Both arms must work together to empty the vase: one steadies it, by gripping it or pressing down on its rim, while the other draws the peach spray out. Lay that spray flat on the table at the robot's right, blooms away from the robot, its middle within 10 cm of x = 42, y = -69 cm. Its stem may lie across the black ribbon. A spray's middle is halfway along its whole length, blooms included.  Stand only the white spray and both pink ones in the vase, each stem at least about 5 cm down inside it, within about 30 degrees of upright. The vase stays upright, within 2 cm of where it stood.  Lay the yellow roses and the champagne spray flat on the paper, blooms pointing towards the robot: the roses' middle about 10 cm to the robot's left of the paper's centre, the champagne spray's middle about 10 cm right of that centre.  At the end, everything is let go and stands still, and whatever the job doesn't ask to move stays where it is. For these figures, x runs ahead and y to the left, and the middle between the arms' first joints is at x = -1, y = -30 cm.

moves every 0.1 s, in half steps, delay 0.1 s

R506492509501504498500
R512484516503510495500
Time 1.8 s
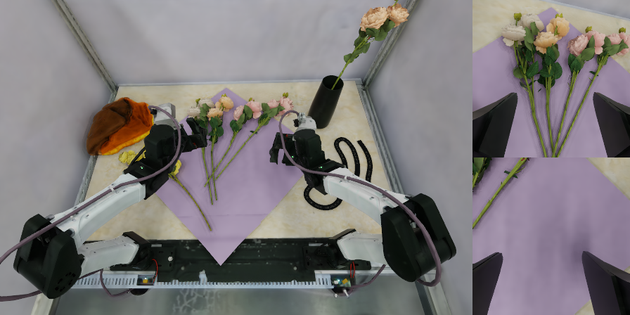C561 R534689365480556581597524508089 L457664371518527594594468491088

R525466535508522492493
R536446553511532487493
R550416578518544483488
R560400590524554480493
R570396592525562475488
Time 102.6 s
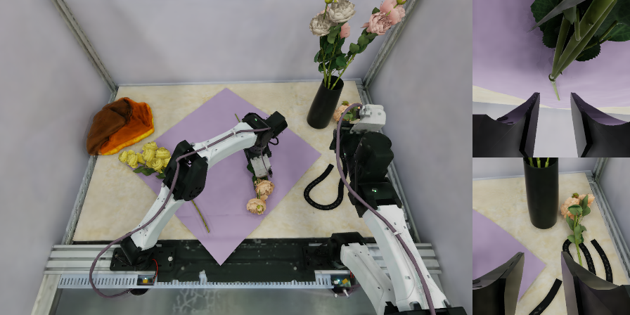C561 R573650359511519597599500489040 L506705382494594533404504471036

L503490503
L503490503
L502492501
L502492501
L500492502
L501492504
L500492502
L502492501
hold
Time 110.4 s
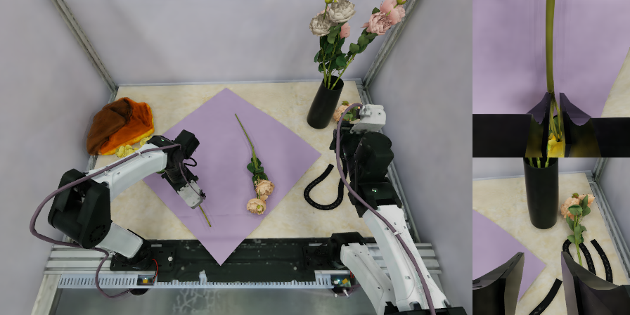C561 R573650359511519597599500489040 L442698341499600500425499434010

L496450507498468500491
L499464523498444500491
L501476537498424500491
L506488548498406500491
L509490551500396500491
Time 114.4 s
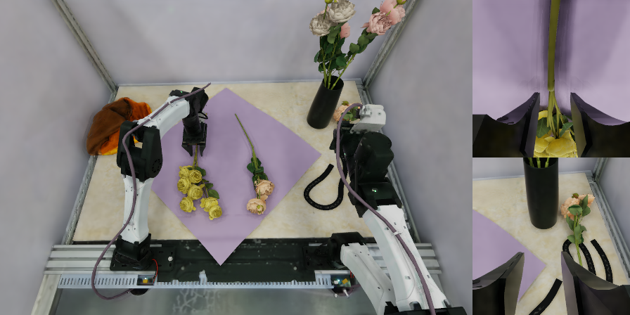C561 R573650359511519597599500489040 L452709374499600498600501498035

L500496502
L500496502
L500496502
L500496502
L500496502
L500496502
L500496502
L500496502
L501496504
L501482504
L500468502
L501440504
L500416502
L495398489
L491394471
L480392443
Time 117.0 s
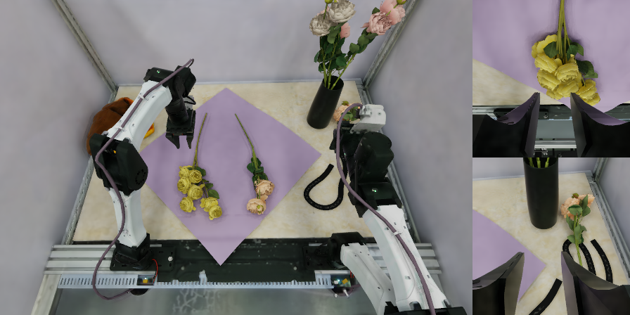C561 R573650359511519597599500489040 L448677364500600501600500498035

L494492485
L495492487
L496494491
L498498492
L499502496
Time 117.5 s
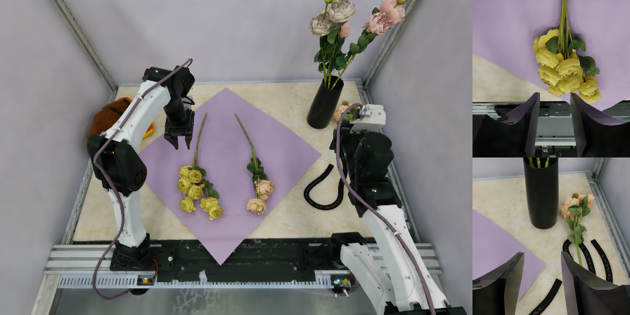C561 R573650359511519597599500489040 L447675362500600499600500499035

hold
hold
hold
hold
hold
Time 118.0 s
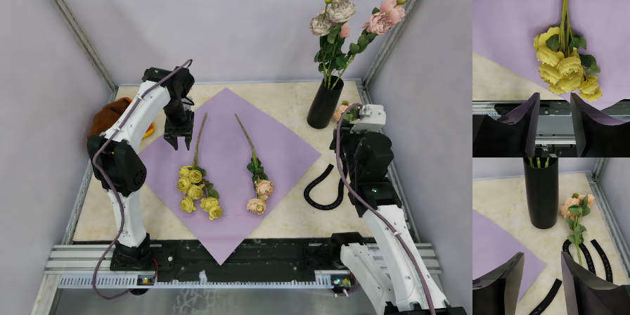C561 R573650359511519597599500489040 L447676361500600499600500499035

hold
hold
hold
hold
hold
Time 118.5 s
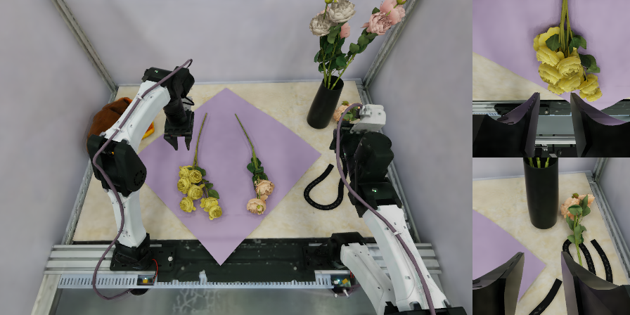C561 R573650359511519597599500489040 L447676361500600499600500499035

hold
hold
hold
hold
hold
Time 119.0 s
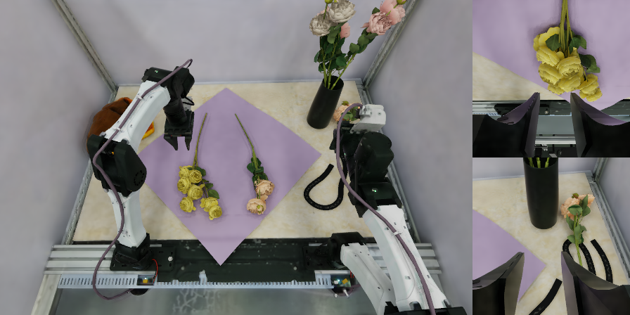C561 R573650359511519597599500489040 L447676361500600499600500499035

done
